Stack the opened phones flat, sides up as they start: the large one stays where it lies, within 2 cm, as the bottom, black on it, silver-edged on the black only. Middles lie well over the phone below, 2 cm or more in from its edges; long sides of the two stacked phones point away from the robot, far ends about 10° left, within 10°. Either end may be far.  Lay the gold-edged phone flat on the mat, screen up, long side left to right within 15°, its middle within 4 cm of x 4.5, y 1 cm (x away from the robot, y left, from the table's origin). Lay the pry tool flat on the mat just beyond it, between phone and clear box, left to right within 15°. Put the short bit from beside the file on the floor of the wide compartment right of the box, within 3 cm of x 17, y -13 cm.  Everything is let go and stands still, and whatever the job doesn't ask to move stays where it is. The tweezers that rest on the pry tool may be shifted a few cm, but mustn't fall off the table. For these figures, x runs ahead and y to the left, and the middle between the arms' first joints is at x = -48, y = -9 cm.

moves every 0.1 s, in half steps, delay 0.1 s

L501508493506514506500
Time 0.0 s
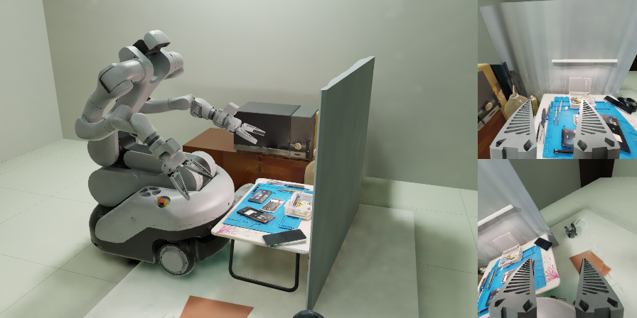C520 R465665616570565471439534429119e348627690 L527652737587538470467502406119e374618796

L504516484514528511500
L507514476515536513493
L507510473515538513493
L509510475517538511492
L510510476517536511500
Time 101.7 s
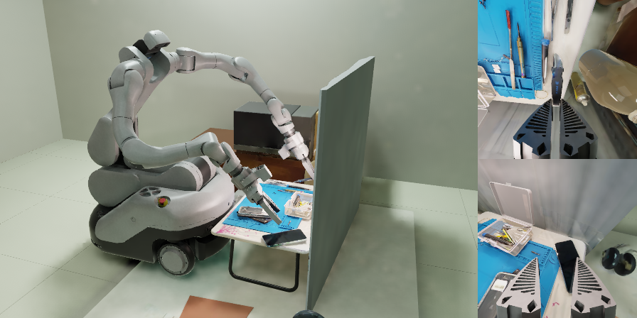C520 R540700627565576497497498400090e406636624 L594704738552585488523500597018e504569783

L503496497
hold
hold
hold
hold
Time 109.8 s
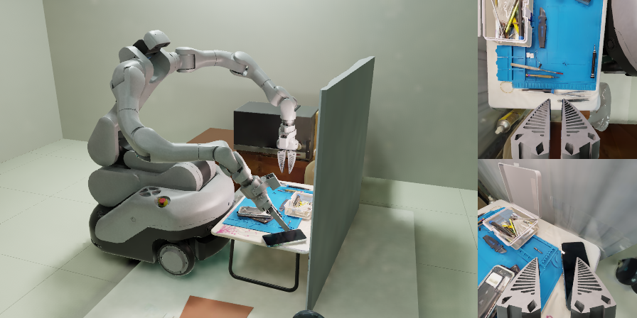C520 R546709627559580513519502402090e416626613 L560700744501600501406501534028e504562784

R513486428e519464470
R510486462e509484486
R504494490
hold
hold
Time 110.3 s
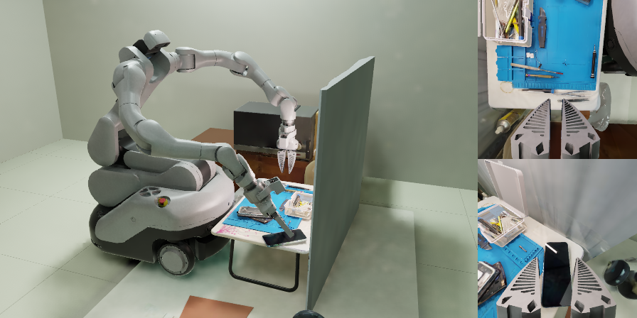C520 R548708616558581512522500402090e419619608 L560700744501600501406500534028e504562784

hold
R499510501
R496522501
R494530503499498501500
R491534503
R496530501
R497522503
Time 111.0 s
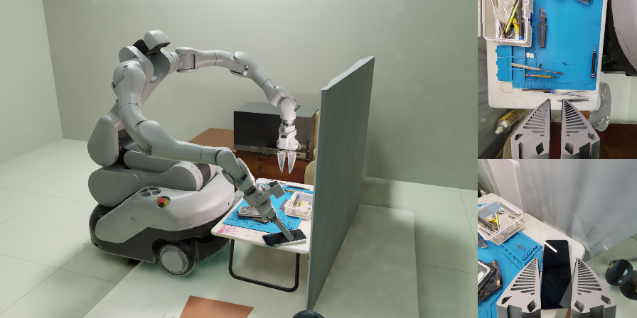C520 R548712615558581513522499402090e420620609 L560700744501600501406500534028e504562784

R496518504
R494514503
R494514503
R494514503
R494512503
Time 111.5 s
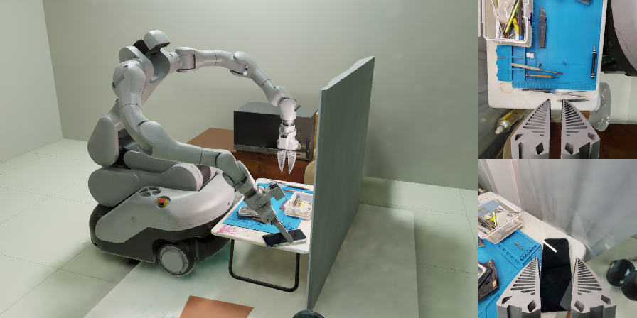C520 R548714615558581513522499402090e420621610 L560700744501600501406501534028e504562784

R494510503500500500493
R494508503500498500493
R493508501499498501485
R496504499499500501485
R497502497500500500485
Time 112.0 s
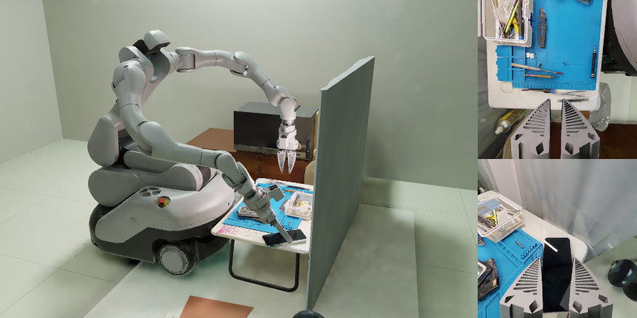C520 R547715616558581513523500403076e420621610 L560700744501600501406501534028e504562784

R499502499500500500485
R499502499500500500493
R499502499500500500493
R499494499500500500493
R499488499
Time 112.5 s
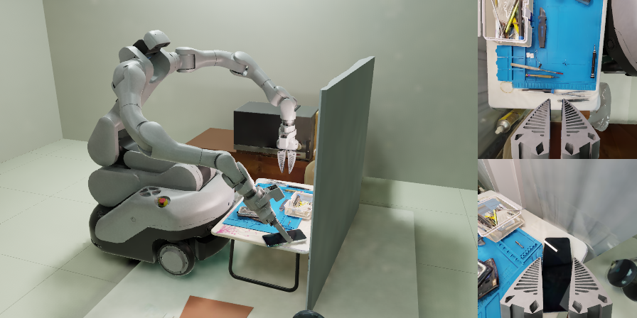C520 R547715616558581513523499403075e420621610 L560700744501600501406501534028e504562784

R500476500
R504468501
R504464501
R506460500
R508462500
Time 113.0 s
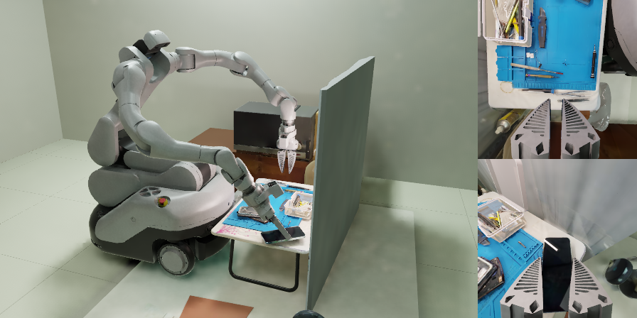C520 R546711616557581513523499403075e418620608 L560700744501600501406501534028e504562784

R508474500
R510484501
R508488503
R508488503
R508488503
R508490503
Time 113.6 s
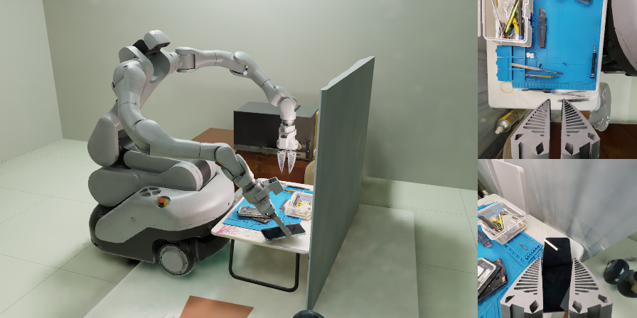C520 R546708615557581513523499403075e418619607 L560700744501600501406501534028e504562784

R507492501
R504494501
R503496503
hold
hold
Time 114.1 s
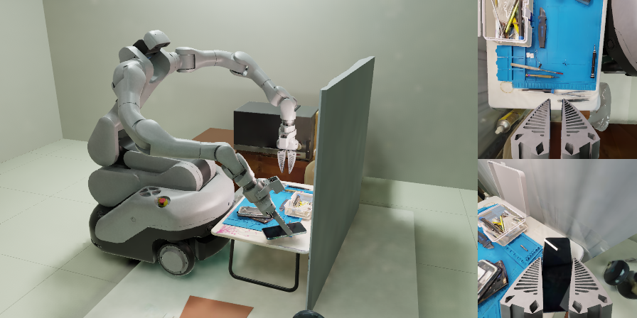C520 R547707616558581513523499403075e419619607 L560700744501600501406501534028e504562784

hold
R497492517500496500490e500498497
R487474561500482500490e492494489
R464456611500468500490e480488480
R438448645500456500490e473484473
R417452649499454501490e471482473
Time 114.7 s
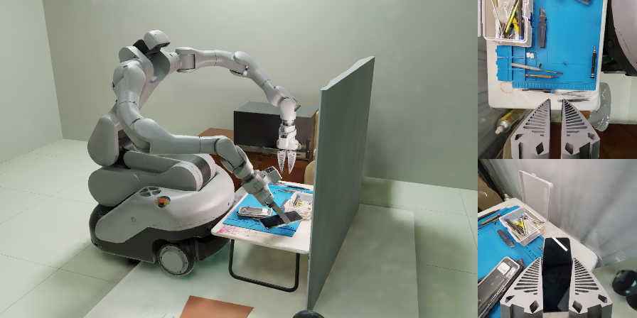C520 R543700632556580523537500407075e416617604 L560700744501600501406501534028e504562784

R414462624496460501490e473484476
R436476577496474501490e482490484
R469492528499488501490e490494493
R490504501
R497506494
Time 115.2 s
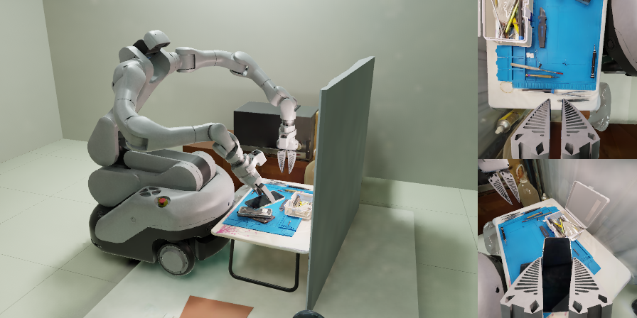C520 R529692654548580535558500419075e412615600 L560700744501600501406501534028e504562784

R499506496
R499504496
R499504496
R499504496
R499502499
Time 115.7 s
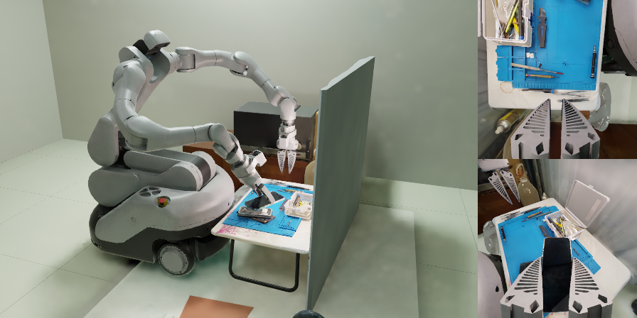C520 R529693654548581535558500419075e412615600 L560700744501600501406501534028e504562784

hold
R501502510e504502501
R507508535504496501490e516502507
R515514575513488502490e532504516
R523512609517482500490e549502524
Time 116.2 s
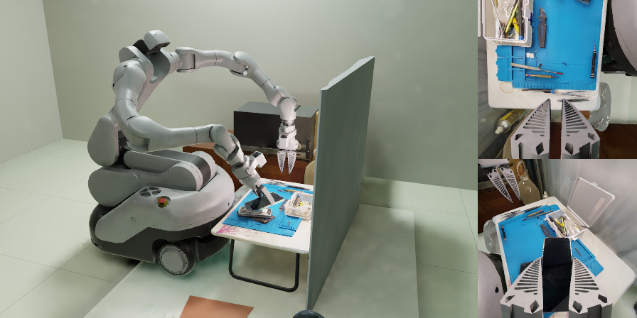C520 R529695656547581535559500419075e413615601 L560700744501600501406501534028e504562784

R529512626516478499490e563498530
R529512632514474500490e573492534
R527510630513470499490e580484539
R525508619507468496490e582476540
R522506596501468493490e580468539
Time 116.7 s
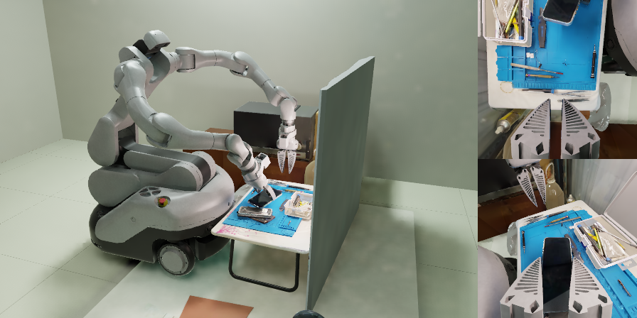C520 R531704687534577554576511436075e429613609 L560700744501600501406501534028e504562784

R524504569496466493490e576462537
R528502543492468491490e570458537
R530498521489472489490e561458533
R530492507490476490490e548460526
R527488502492482491490e537468523
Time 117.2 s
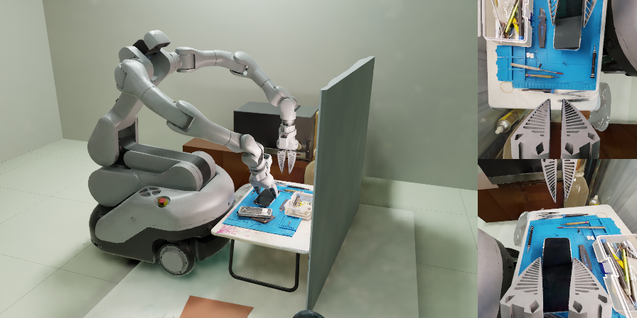C520 R533709698522580556591504459075e444606617 L560700744501600501406501534028e504562784

R523488500494488494490e524480516
R511490506e511492509
R506494506
R500498506
R501498504
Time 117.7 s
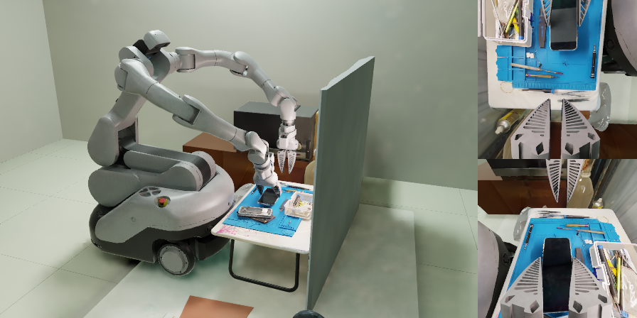C520 R536708697521581555594500465075e449602619 L560700744501600501406501534028e504562784

R501498504
R501498504
R501498504
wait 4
R500510503
R500522506
R497528508
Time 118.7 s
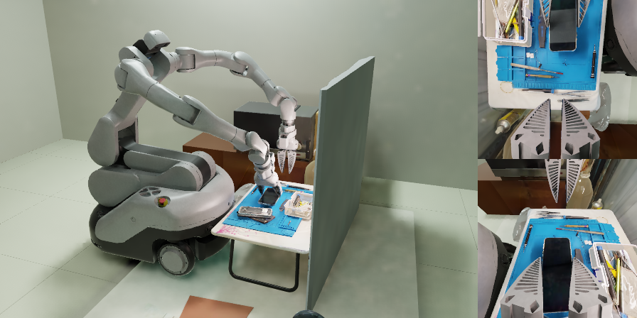C520 R536708698521581555594499465075e449602620 L560700744501600501406501534028e504562784

R497530508
R497524506
R496520504
R496512501
R494510500
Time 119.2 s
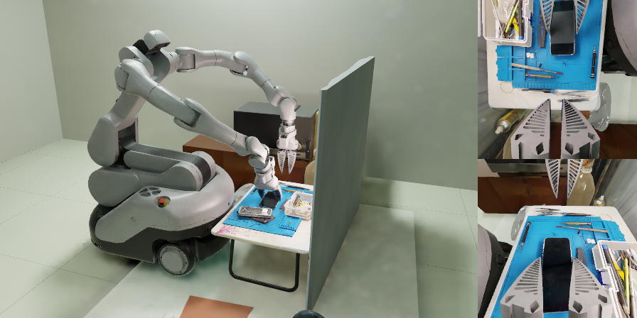C520 R537713699521581555594499465075e449606624 L560700744501600501406501534028e504562784

R496506499500500500516
R497506500500500500516
R497504497499500501513
R497506497
R497504497
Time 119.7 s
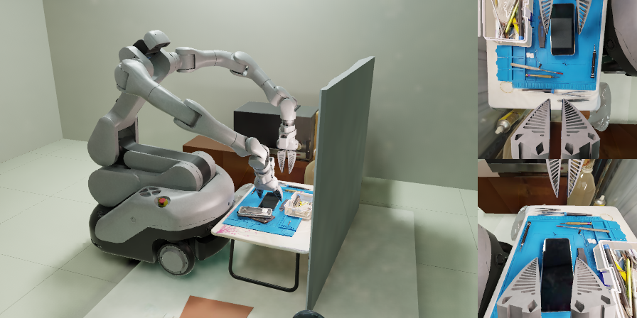C520 R536714699521581556594500465089e449606624 L560700744501600501406501534028e504562784

R497502497
R497502497
R500496497
R500490497
R501478499
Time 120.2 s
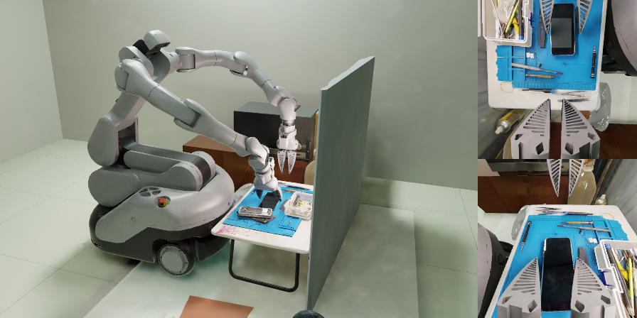C520 R536714699520581555594500465089e449606624 L560700744501600501406501534028e504562784

R504470499
R506476497
R506474497
R506468500
R507462501
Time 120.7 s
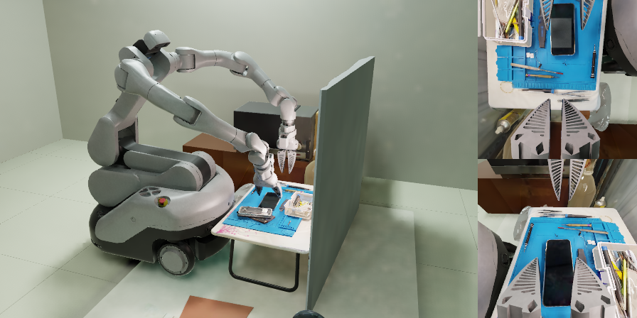C520 R535709699520581555594500466089e449603621 L560700744501600501406501534028e504562784

R508462500
R508462500
R508462500
R507460501
R506460500
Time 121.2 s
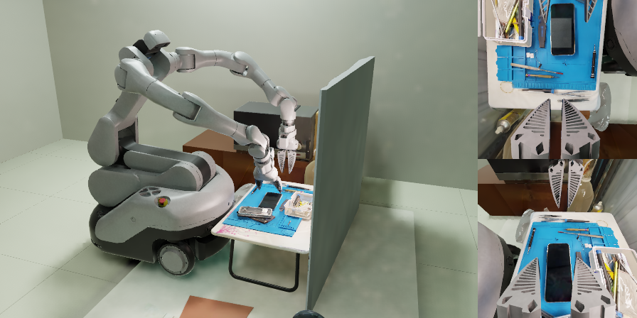C520 R535702699520581555594500466089e450598618 L560700744501600501406501534028e504562784

R506460500
R508462500
R508470500
R507480501
R504488501
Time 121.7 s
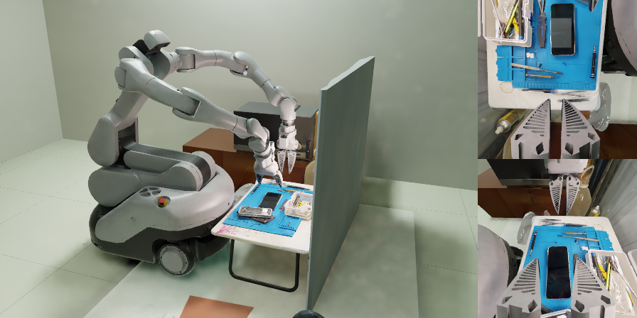C520 R536696698520581555594500466089e450594615 L560700744501600501406501534028e504562784

R503492503
R504492501
R506492503
R506492503
R504496501
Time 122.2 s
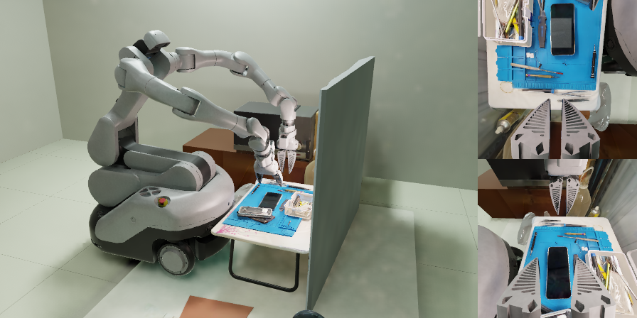C520 R536695699520581555594500466089e450594615 L560700744501600501406501534028e504562784

hold
hold
hold
hold
hold
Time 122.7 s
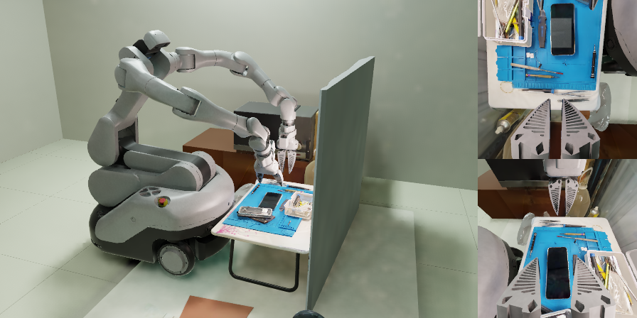C520 R536695699520581555594500465089e450594615 L560700744501600501406501534028e504562784

hold
hold
hold
hold
hold
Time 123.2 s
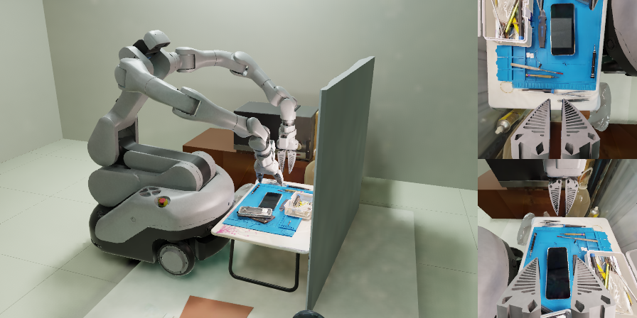C520 R536695699520581555594500465089e450594615 L560700744501600501406501534028e504562784

hold
hold
hold
hold
hold
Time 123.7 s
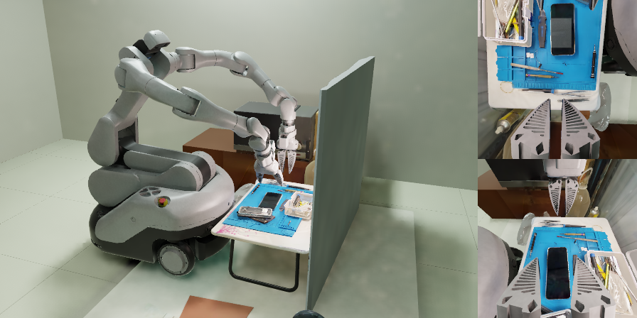C520 R536695699520581555594500465089e450594615 L560700744501600501406501534028e504562784

done
